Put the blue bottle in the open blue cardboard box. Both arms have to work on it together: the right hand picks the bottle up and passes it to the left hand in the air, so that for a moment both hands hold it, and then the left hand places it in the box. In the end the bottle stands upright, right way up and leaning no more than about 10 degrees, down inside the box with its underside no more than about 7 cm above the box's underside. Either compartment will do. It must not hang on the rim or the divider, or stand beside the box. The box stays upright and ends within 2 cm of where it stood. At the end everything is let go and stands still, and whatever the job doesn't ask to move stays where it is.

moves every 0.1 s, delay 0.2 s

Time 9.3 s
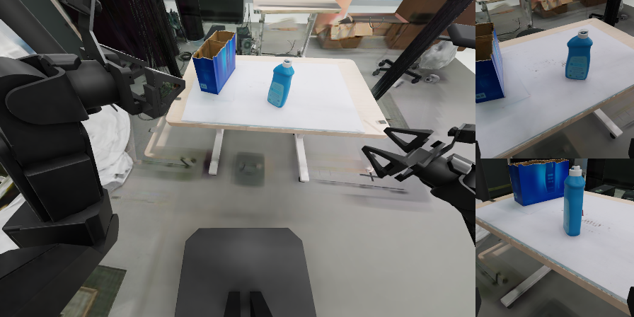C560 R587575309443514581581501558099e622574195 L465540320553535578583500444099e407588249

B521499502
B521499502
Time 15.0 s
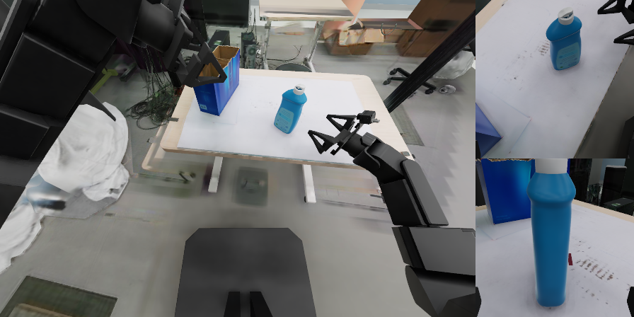C559 R567593341435508575576499565099e613592231 L489542336564567539543511411099e395544286

R493504502 L498499504e497491501
R493504502 L498499503e497491501
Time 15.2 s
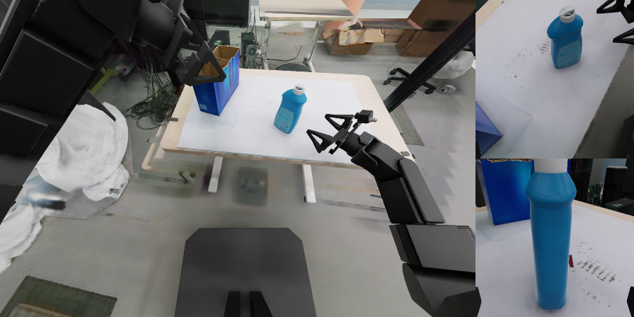C559 R566593342435508575575499566099e612592232 L489543336563567538544510411099e394544286

R493504502 L496499503
R493504502 L495499504
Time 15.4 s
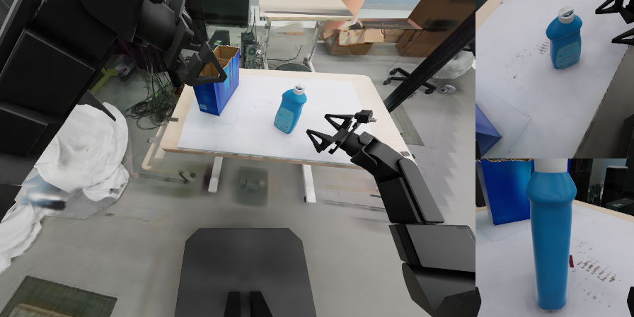C559 R566593342435508575575499566099e612592232 L489543336563567538543510410099e394543286

R495502502 L497499503
R498500501 L498498502
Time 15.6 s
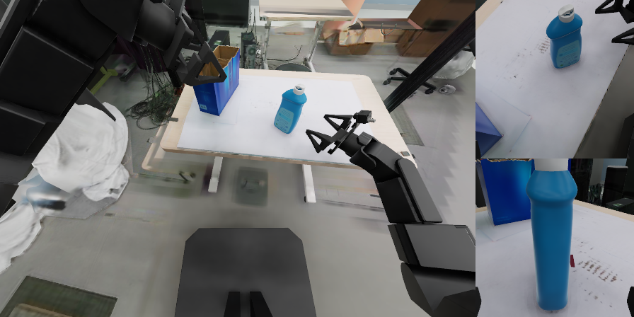C559 R565594342434507575575500566099e612592232 L489543336563568538543510410099e394542286

L499498501
hold
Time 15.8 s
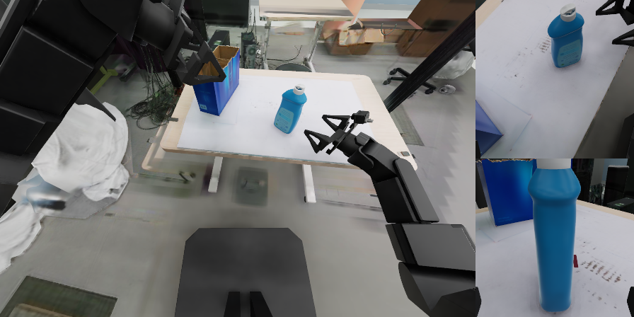C559 R564594343434507575575501566099e611593232 L489543337563568538543510411099e394542286

hold
hold
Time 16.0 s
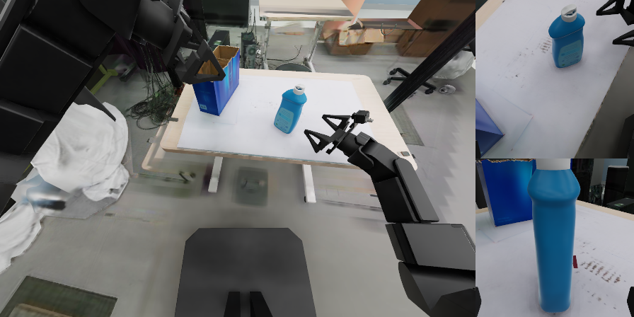C559 R564594343434507575575501566099e611593233 L488542337563568538544510411099e394542286

R494507507500499500500
R488513515501498500500
R482518523500497501495
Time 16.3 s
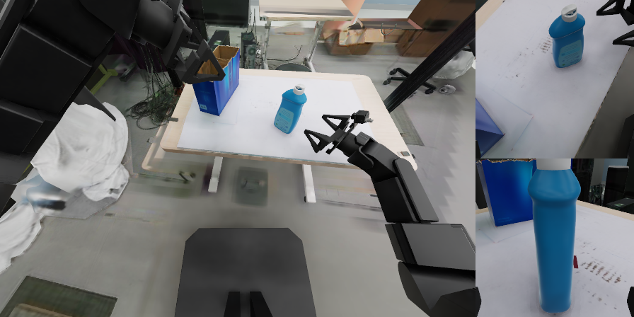C559 R564595343434507575575500566099e611593233 L488542337563568538544510411099e394542286

R480520525499497501495
R488515518
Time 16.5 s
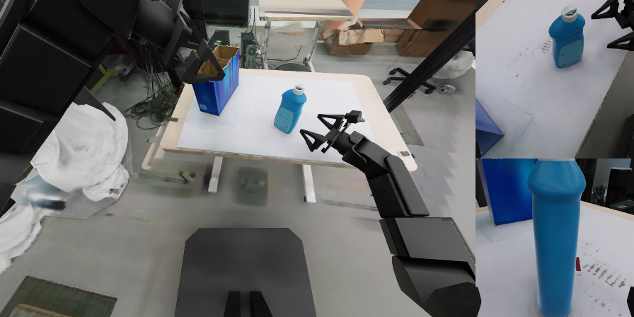C559 R561597346433506574574499568098e609594237 L488542337563568538544510411099e394541286

R488511516
R488508515
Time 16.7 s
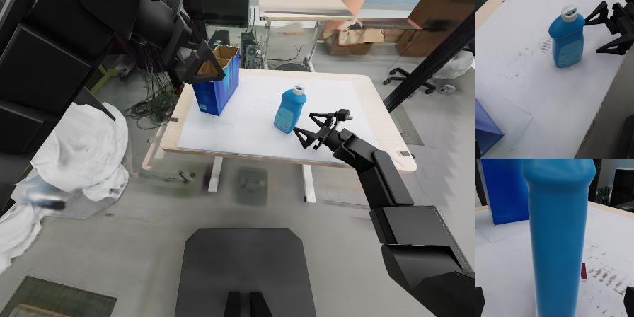C559 R557600351431506572572500569094e607594242 L488542337563568538544510411099e394541286

R485505516500499500500
R488503514500499500492
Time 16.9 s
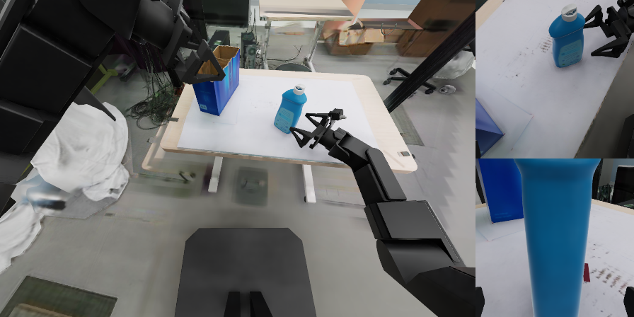C559 R556602353431507572572500569094e605595244 L488542337563568538544510411099e394541286

R492503512499500500492
R493502509500500500495
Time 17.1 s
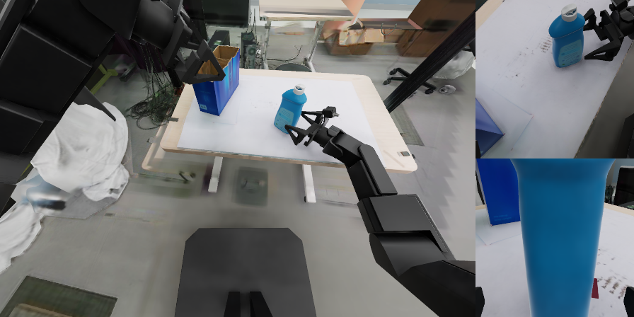C559 R552603357430506571571500570093e603595249 L488542337563568538544510411099e394541286

R493502507
R495502506
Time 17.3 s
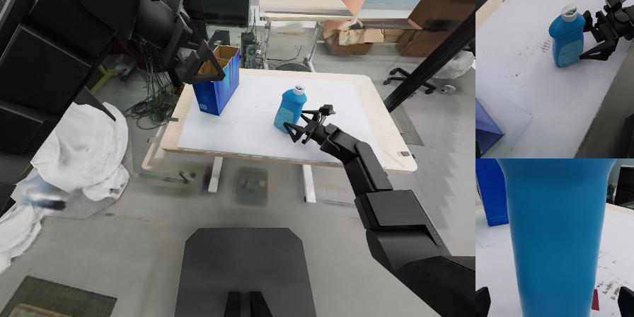C559 R550603359430506571571500570086e602595251 L488542337563568538544510411099e394541286

R498501505
R497500505
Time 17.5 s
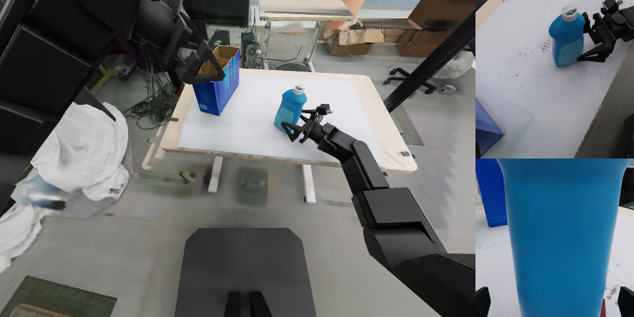C559 R549604360430506571571500570086e601595253 L488542337563568538544510411099e394541286

R497501505
R495500506
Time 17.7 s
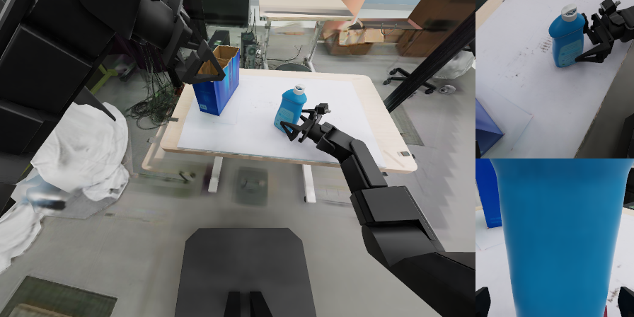C559 R548604360430506571571500570086e600595253 L488542337563568538544510411099e394541286

R497500504500501500478
R499500502500501500478
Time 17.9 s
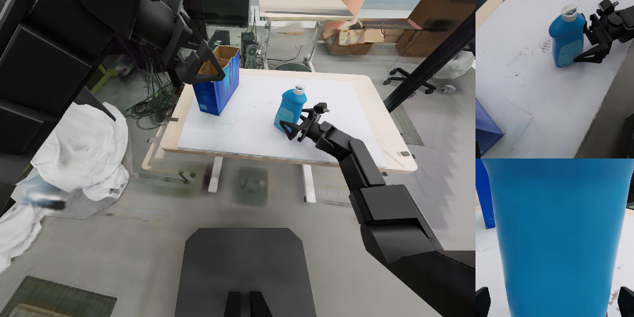C559 R547604362430506571571500570086e600595254 L488542337563568538544510411099e394541286

R501500500500500500489
hold
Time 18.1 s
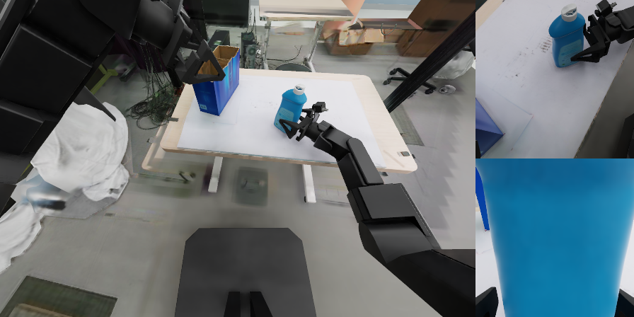C559 R546604362430506571571500570069e599595255 L488542337563568538544510411099e394541286

hold
hold
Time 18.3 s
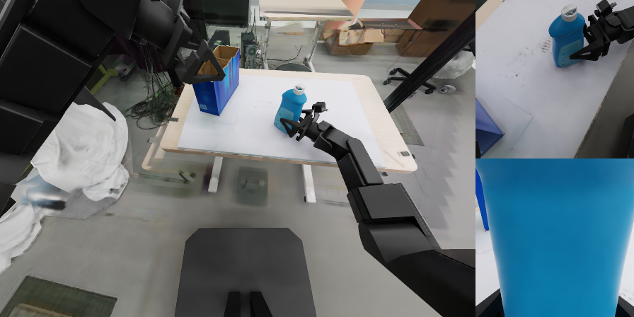C559 R546604362430506571571500570063e599595255 L488542337563568538544510411099e394541286

R501500500500500500460
R501500500500500500460
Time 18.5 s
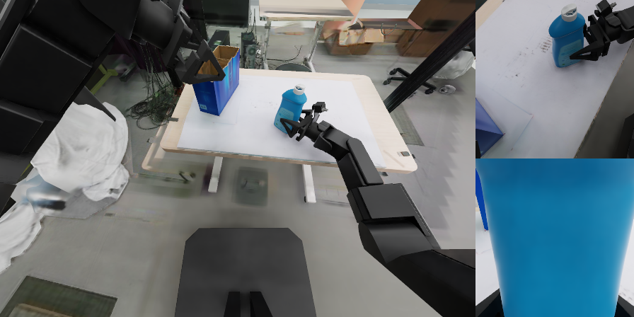C559 R546604362430506571571500570063e599595255 L488542337563568538544510411099e394541286

R501500500500500500460
R501500500500500500460
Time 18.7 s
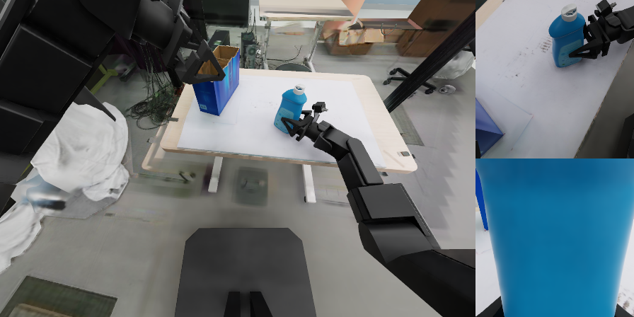C559 R546604362430506571571500570047e599595255 L488542337563568538544510411099e394541286

R501500500500500500460
R501500500500500499460
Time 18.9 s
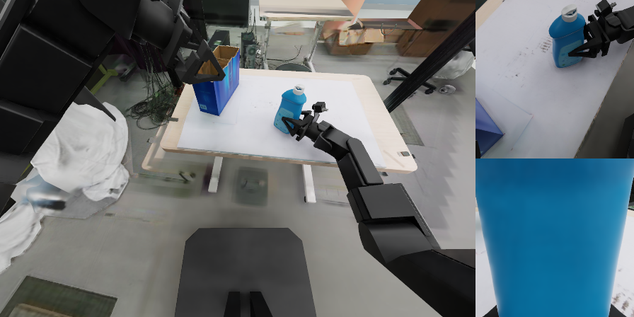C559 R546604362430506571572500570044e599595255 L488542337563568538544510411099e394541286

hold
hold
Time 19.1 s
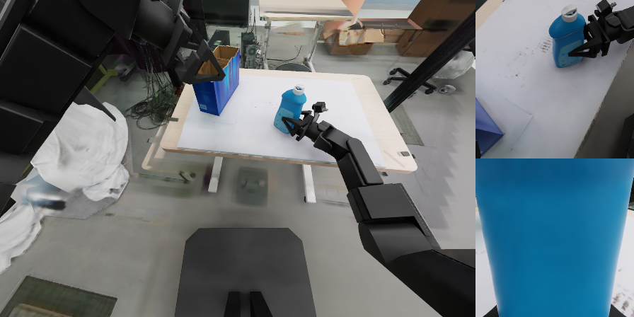C559 R546604362430506571572500570044e599595255 L488542337563568538544510411099e394541286

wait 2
R494486498500496500490 L505500503499504503500
R489472496500491500490 L510500505498507506500
R490472496502492501490 L508499508498504504500
R489465498504490501490 L516499507497507504500e512479517
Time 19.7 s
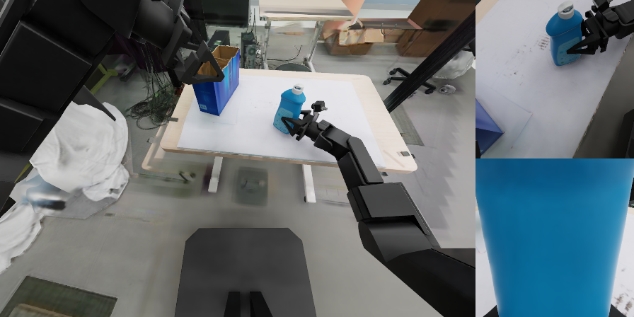C559 R545603362428509568569502573044e599595256 L488543337561570536541511409099e394540287

R484463495503486500490 L518503508496511508500e515471521
R489468498504490500490 L513499511498507507500
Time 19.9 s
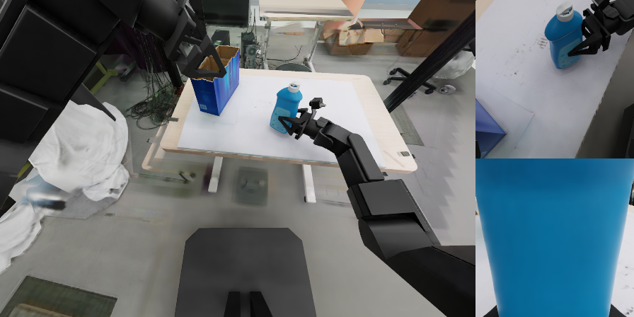C559 R541600360423509563563503577044e599594258 L490543339561573532537510408099e396537290

R484475496504488501490 L517499511496508506500
R477482490502483500490 L519504509495511509500
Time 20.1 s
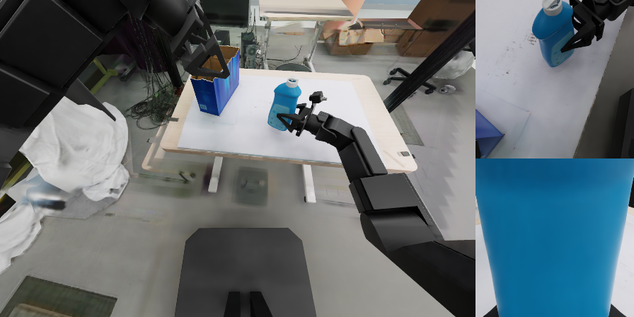C559 R538595359417508556556502583044e600592261 L493542340559576527530510405099e398532293

R472482491501481500490 L525500516496512509500e532464526
R476481494501483501490 L524497514496512508500e531459523
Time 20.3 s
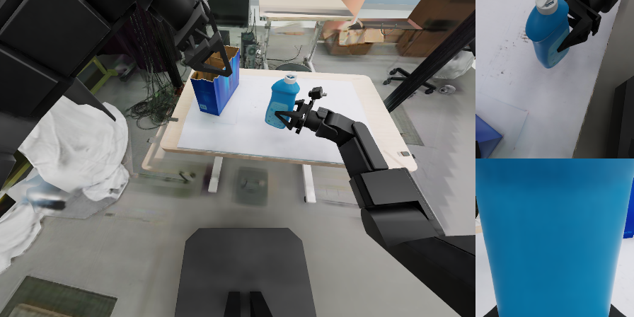C559 R534592356412508547547501588044e601590264 L495543341556580520523508403099e402529297

R485488498501490501490 L509501514498505508500
R486490498501492501490 L510503511497504505500
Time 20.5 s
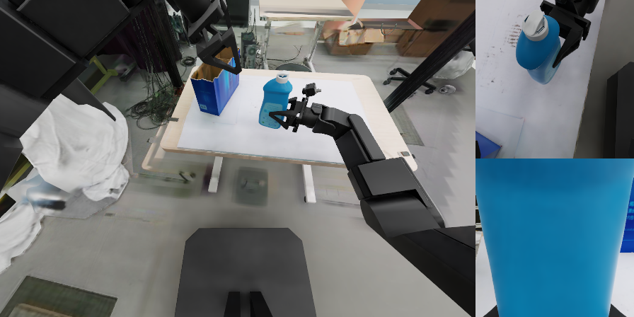C559 R529590354407508537537501593044e600588269 L500543342555582513514506401099e407525301

R485491495500490502490 L512505506496507506500e521477511
R482487496500490502490 L516502507497507505500e524470511
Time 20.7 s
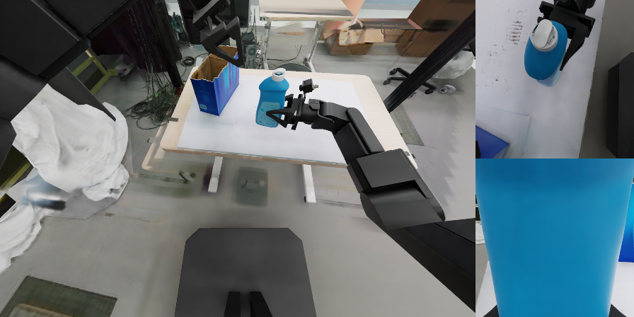C559 R526588353404509528528500596044e600585273 L501542346550586510509506401099e412517304

R483485499501492503490 L510497509500505506500
R485488498501493503490 L508500506498503504500
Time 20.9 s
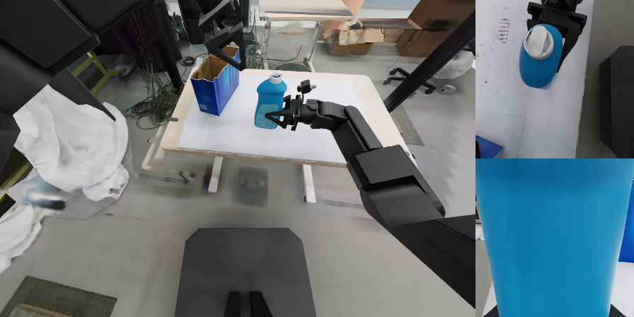C559 R524588352403510521521501598044e600583276 L504544346547588504503502400099e415514306

R487491499501495502490 L508505504498503503500e515481504
R488491499501495502490e500490512 L508503502499503502500e514476503
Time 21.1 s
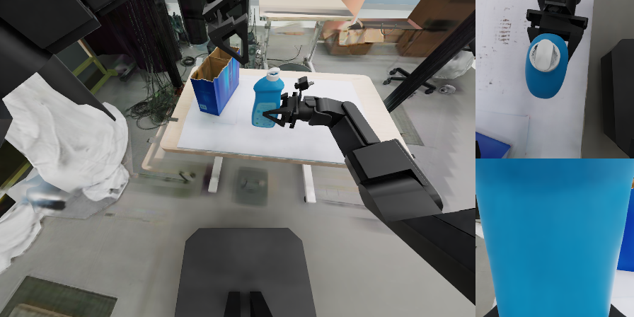C559 R521586351402509516516500599044e599582278 L505542348544590502500503400099e419509308

R489490498501495502490e501489512 L503499504501503505500
R491491499501495500490 L507499502499503503500
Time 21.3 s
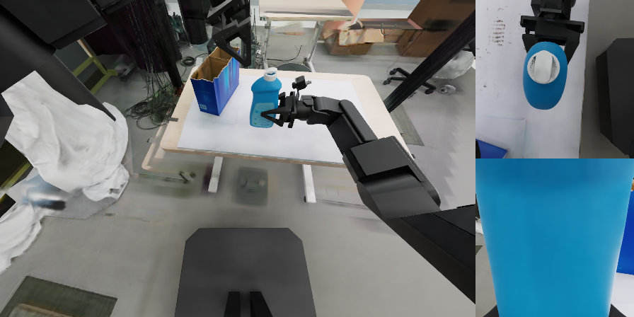C559 R519586350401508512512501599044e598581280 L507543349544590500498500400099e421506308

R494489500501496502490 L509503502498503502500
R497491501501498502490 L507502501499503501500e512482501
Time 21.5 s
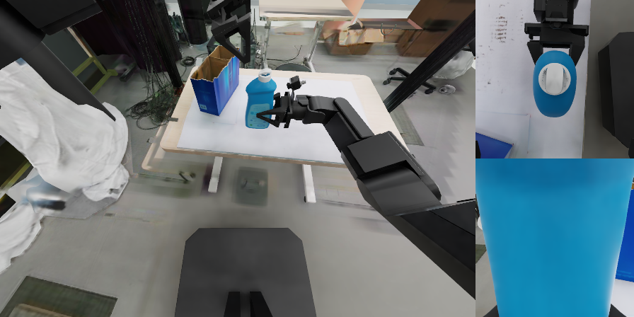C559 R516586349401509507508501600044e598579283 L506542349541591499497501400099e423503309

R498492502 L504501500e508482499
R498493501e504495503 L499500501501500503500
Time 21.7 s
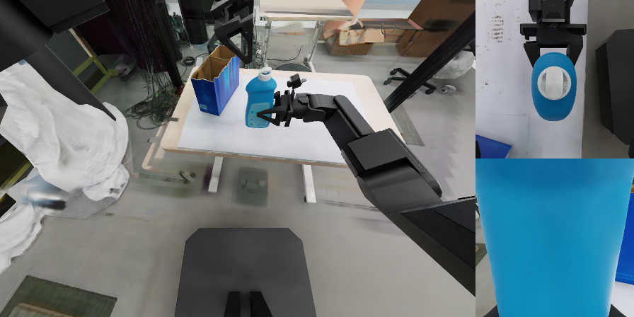C559 R516585349401509506506501600044e598578284 L508543350541591497494499400099e425501309

R498493501e504495503 L502501499
R499493500 L503501498
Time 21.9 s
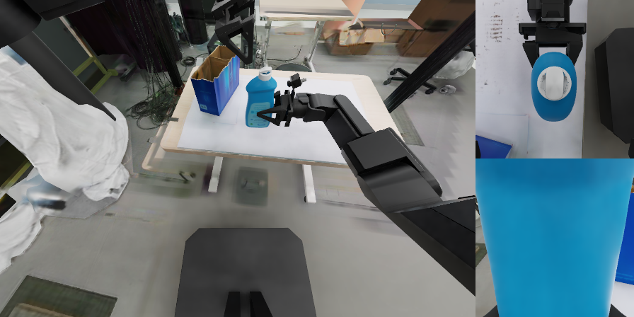C559 R516585349401509506506501600044e598578284 L508543350540592497494499400099e426498309

R503490502 L503501498
R503490503 L503501498
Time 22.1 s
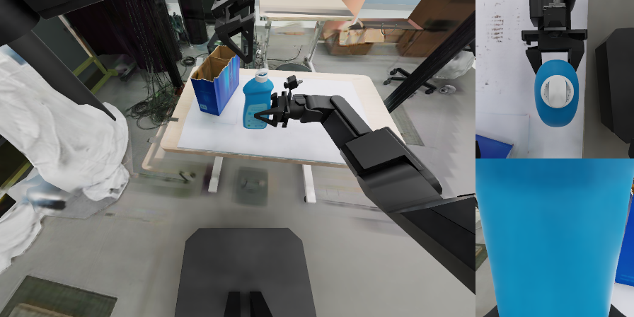C559 R514586348400509504505502600044e597577285 L508543350540592497494500400099e426498309

R502492502 L503500499
R502495501 L502500499
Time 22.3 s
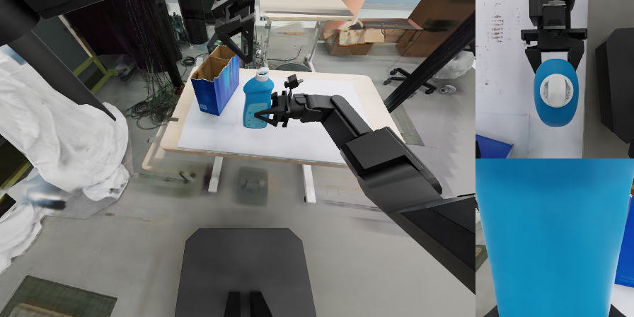C559 R514585349400508505505501600044e597577285 L508543350540592497494500400099e426498309

R501498500
hold
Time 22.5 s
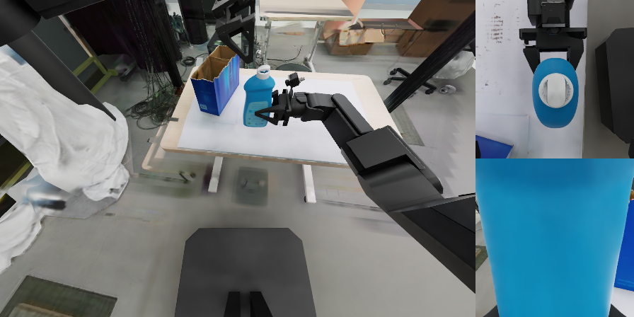C559 R514584349400507505505500600044e598577285 L508543350540592497494500400099e426498309

hold
hold
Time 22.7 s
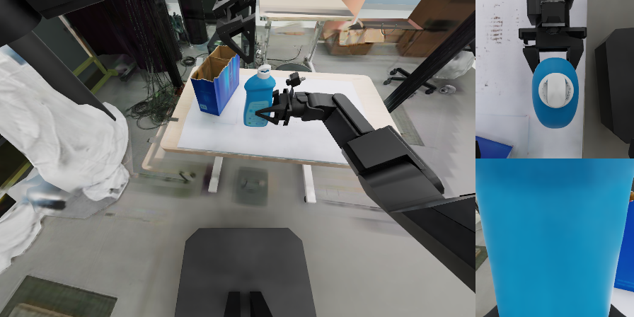C559 R515583349400507505505500600044e598577285 L508543350540592497494500400099e427498309

L502510499
L505519498500498500500
L508530497500498501492
L511533492500501500492
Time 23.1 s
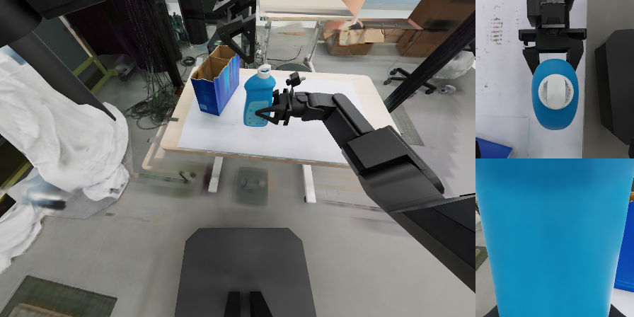C559 R514583349400507505505500600044e598577285 L509544350541591498495500400099e427498309

L509523491500502500495
L508520491
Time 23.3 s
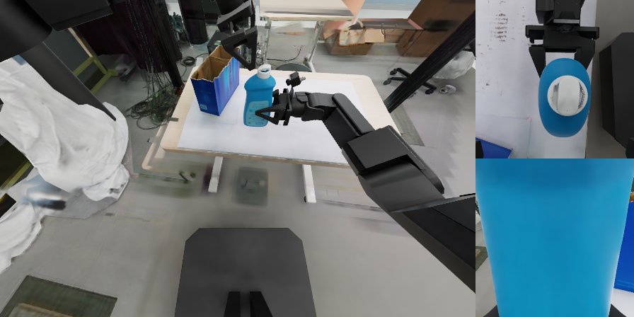C559 R514583349400507505505500600044e598577285 L510549352541591500498500400093e427501310

L508519494e506506503
L509522493
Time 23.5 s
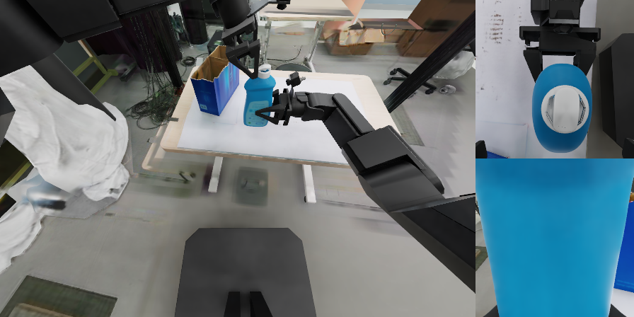C559 R514583349400507505505500600044e598577285 L511553351541591499498500400091e427504311

L505517492499502502500
L504513493499502501495
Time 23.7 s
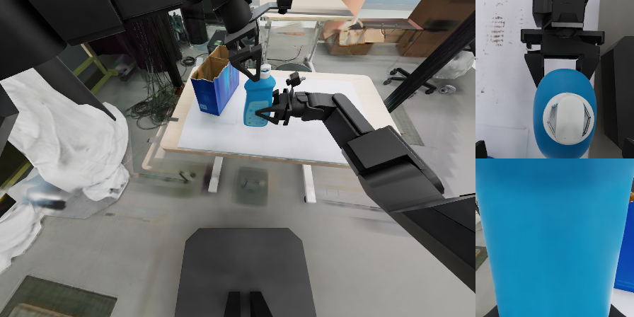C559 R514583349400507505505500600044e598577285 L513555351542591500498500400091e428505311

L504512495
L505514495
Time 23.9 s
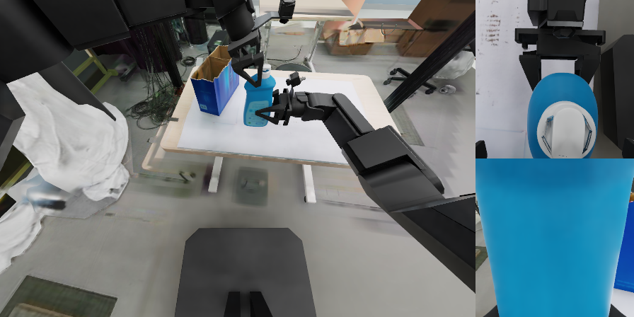C559 R514583349400507505505500600044e598577285 L514558350542591499498500400089e429506312

L505514495
L503512496
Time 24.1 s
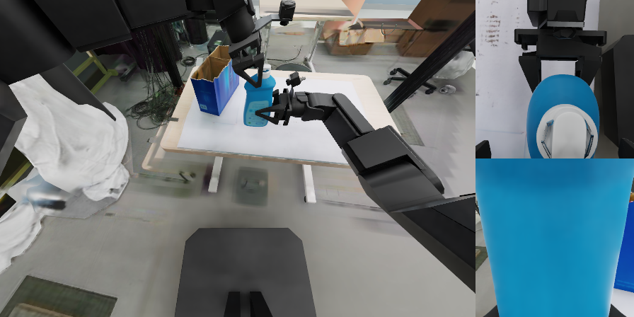C559 R514583349400507505505500600044e598577285 L514559350542591499498500400085e429506312

L502511497
L502512497
